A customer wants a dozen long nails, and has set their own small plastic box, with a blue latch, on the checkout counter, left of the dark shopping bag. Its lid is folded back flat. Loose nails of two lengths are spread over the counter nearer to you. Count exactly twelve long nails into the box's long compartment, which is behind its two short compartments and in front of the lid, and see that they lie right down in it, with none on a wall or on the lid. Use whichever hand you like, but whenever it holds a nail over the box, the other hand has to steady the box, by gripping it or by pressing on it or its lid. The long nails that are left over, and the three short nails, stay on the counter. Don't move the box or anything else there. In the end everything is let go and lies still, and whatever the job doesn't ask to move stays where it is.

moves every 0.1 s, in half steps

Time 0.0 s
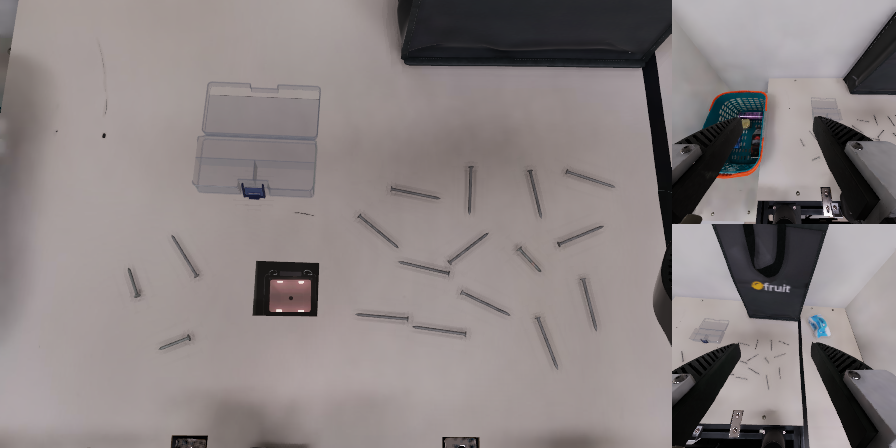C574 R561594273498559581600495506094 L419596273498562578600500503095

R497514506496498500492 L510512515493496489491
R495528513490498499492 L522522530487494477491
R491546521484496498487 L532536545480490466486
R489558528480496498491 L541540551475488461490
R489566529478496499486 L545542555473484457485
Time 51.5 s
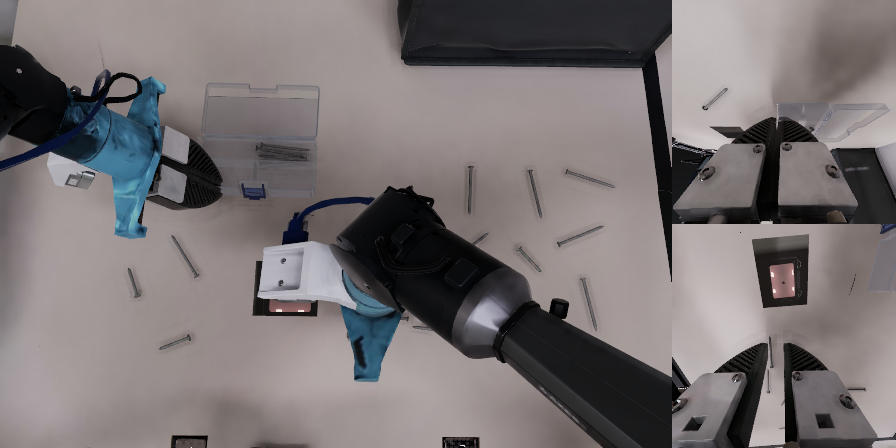C574 R506671272494600499509502600020 L464669307553584495503504600002

R518496484499502492500
R518496484499500492500
R518496484499500492500
R516494486499500492500
R513494492
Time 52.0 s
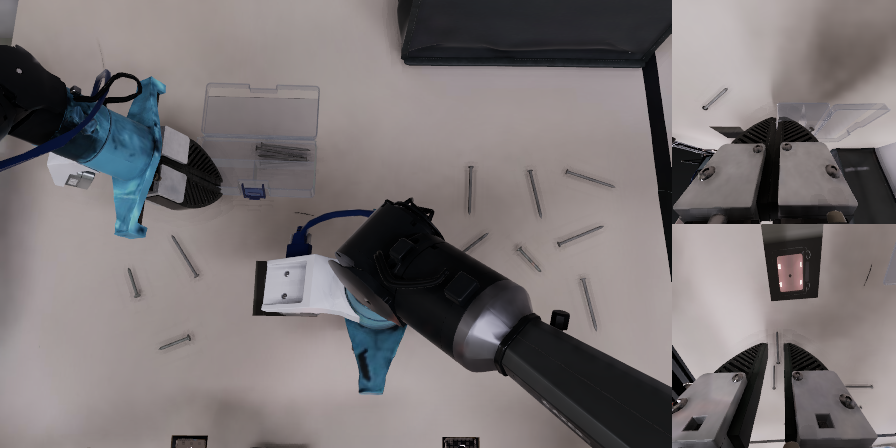C574 R507671269497600498509502600020 L464669307553584495503504600002

R512494497
R510494499
R510494499
R510494499
R508494499
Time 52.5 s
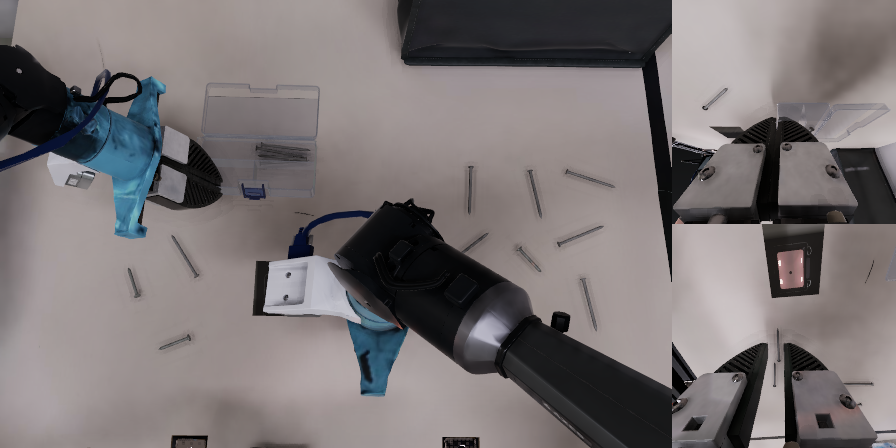C574 R508670269499600498509502600020 L464669307553584495503504600002

R506496499
hold
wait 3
R500514500
R502528500500502502500
R502536500
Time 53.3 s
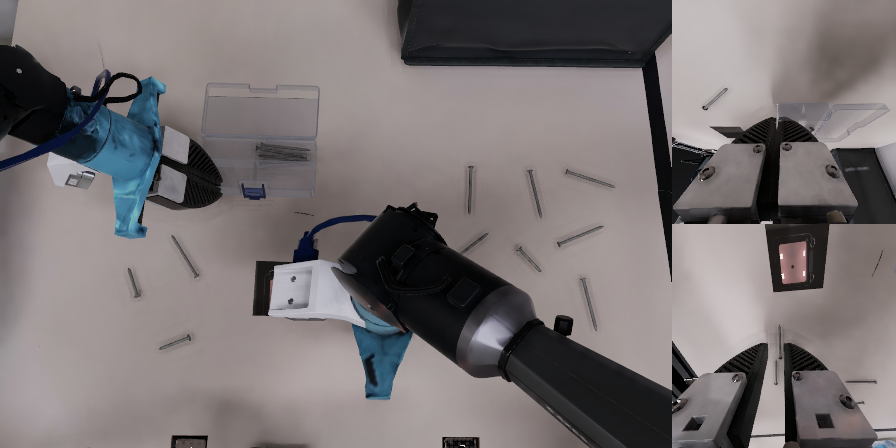C574 R510672268500600498509502600020 L464669307553584495503504600002

R498538502
R495530505
R495522505
R497514504500502500493
R497512504500502500493
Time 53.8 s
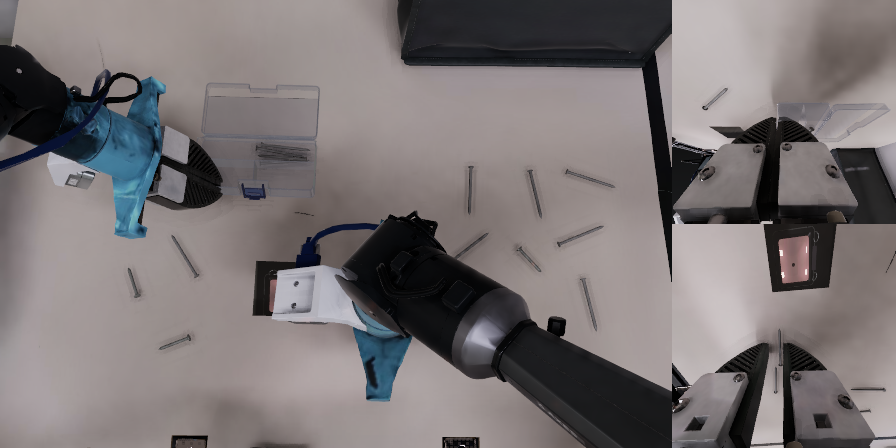C574 R510675267499600498509502600016 L464669307553584495503504600002

R497510504500500500495
R497510504
R497508504
R497508504
R498506504500500502487
